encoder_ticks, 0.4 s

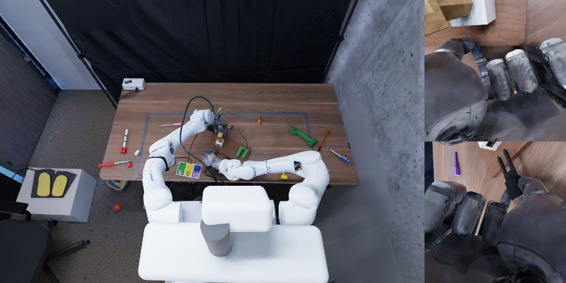R joints 2 -37 -107 -118 -86 -11 41, 437 65 34, 64 -27 -72, -43 -90 -5, 17, tips -48 -153 236, -46 -178 237, -25 -147 137, -3 -149 133, 15 -155 126. L joints -4 20 79 -61 -3 21 -40, 576 -20 21, -57 -20 -79, 80 6 -60, 0, tips -61 164 219, -65 169 222, -35 153 129, -16 156 127, 5 164 120. Camera -160 41 1321, 48 2 -88, -1 -100 -2
2070,1629,833,704,1071,1922,2519,17,-48,-153,236,-46,-178,237,-25,-147,137,-3,-149,133,15,-155,126,2006,2277,2945,1352,2016,2290,1594,0,-61,164,219,-65,169,222,-35,153,129,-16,156,127,5,164,120

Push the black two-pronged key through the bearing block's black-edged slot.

2066,1643,844,718,1084,1915,2533,0,-48,-152,236,-46,-178,237,-25,-147,137,-3,-149,133,15,-155,126,2007,2277,2947,1356,2015,2293,1590,0,-61,164,219,-65,169,222,-35,153,129,-16,156,127,5,164,120
